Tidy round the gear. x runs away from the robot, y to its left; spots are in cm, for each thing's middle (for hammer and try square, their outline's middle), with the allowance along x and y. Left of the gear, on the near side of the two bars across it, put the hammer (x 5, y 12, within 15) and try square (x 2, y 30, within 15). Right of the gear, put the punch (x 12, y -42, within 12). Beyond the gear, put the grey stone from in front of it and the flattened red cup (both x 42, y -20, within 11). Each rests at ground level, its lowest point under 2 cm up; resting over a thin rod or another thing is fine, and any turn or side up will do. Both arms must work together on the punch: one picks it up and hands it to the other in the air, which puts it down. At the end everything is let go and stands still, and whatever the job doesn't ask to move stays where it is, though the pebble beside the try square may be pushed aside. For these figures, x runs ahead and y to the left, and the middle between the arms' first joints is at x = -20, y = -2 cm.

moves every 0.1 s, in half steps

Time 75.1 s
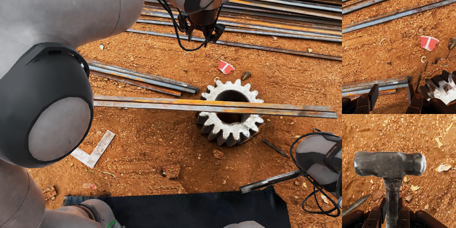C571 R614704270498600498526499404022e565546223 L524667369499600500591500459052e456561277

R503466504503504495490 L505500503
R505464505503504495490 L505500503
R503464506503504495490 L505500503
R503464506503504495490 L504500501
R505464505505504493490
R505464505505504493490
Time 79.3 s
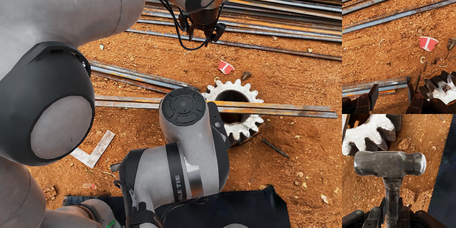C571 R512680284507600502526500403022e535552185 L525667369500600500591500459052e457561278

R414614533496502513490
R432614530497502515490
R442592530497502515490
R446574530498502514490
R448558527498502514490
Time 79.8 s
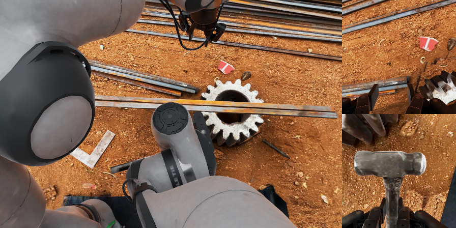C571 R508700285507600500526498403022e536547214 L525667369500600500591500459052e457561278

R448548527500502514490
R448540525500502514490
R443534524501504516490
R441526524499504518490
R443520524499504516490
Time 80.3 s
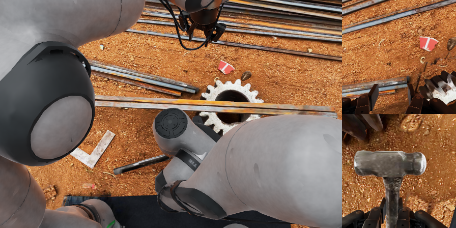C571 R509709285506600499526497403022e547548236 L525667369500600500591500459052e457561278

R444516526500502514490
R446512526504502511490
R450512525506502511490
R454510524506502509490
R455506522504500510490
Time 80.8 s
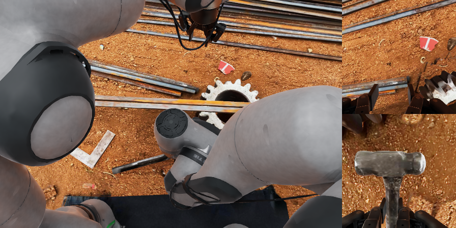C571 R507713285505600498525497403022e550551244 L525667369500600500591500459052e457561278

R457500522504500510490
R457496522504500510530
R459494521504500510530
R459494521504500510530
R464496512501500508521
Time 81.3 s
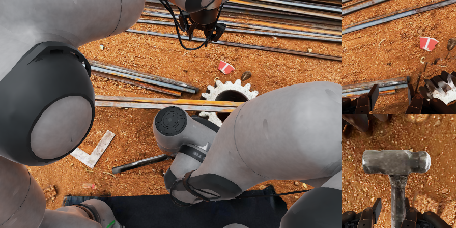C571 R506713287504600500525499403046e550551246 L525667369499600500591500459052e457561278

R466500504501500506510
R468502502499500506500
R469502499499500506500
R472502501499500506500
R472502501499500506500
R472502501499500506500
R472502501499500506500
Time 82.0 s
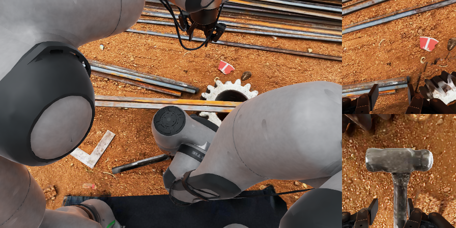C571 R505712288503600500525499403052e550551246 L525667369499600500591500459052e457561278

R473502499499502506500
R479504498
R487490496
R491474497
R493458497
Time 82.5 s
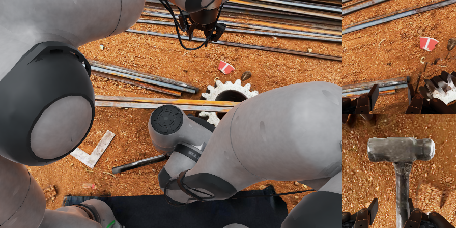C571 R500710288500600500523500403052e549551244 L525667369499600500591500459052e457561278

R508446499
R524442496501496496500
R536444496503494491500
R542444495506494487500e387486319
R540436497506494487500e403496318
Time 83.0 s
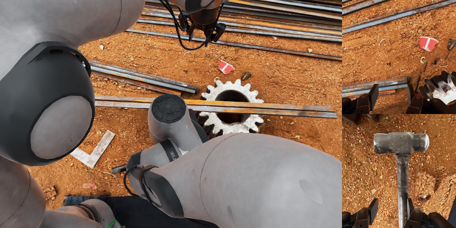C571 R498701288497600497522497402052e540547226 L525667369499600500591500459052e457561278

R533414500508494488500
R527394503507494493500
R519386505505494495500
R513386504506496497500
R510406500
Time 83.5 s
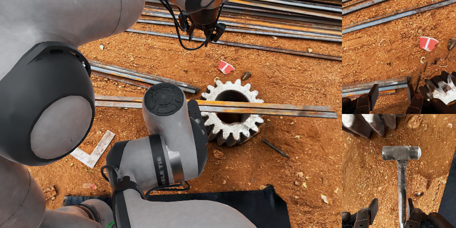C571 R501684288502600500523499403052e532548199 L525667369499600500591500459052e457561278

R507426495
R507456493
R505478491497496505500
R505492491495496505500
R503500491495496505500
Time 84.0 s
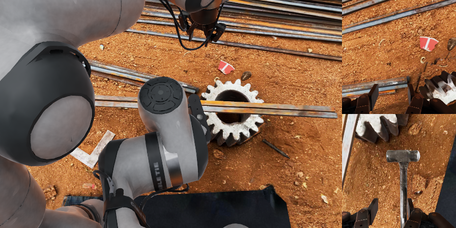C571 R502676289503600502524502403052e531551189 L525667369499600500591500459052e457561278

R503502491495498505500
R501502492495498505500
R501502492495498505500
R501502492495498505500
R501502492495498505500
R501502492495498505500
R503502493495498505500
R506500497
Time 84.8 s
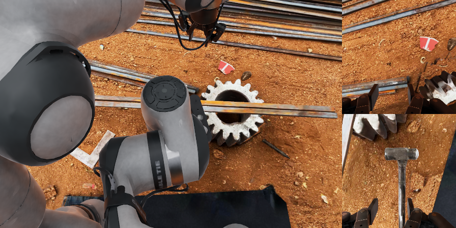C571 R501676288501600500524500403052e531551189 L525667369499600500591500459052e457561278

R506500499
R506500499
R504502499
R504502499
R504502499
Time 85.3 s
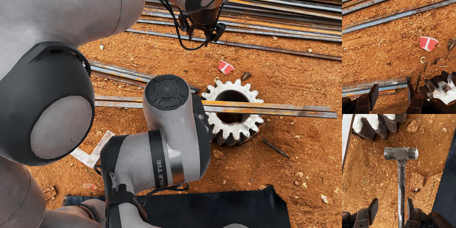C571 R501676288500600500525500403052e531551189 L525667369499600500591500459052e457561278

R504502499
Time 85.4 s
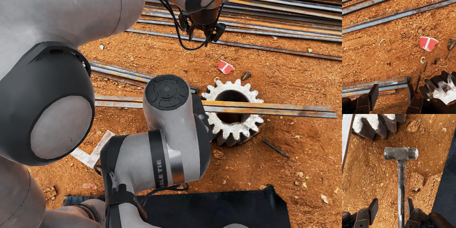C571 R501676288500600500525500403052e531551189 L525667369499600500591500459052e457561278

done
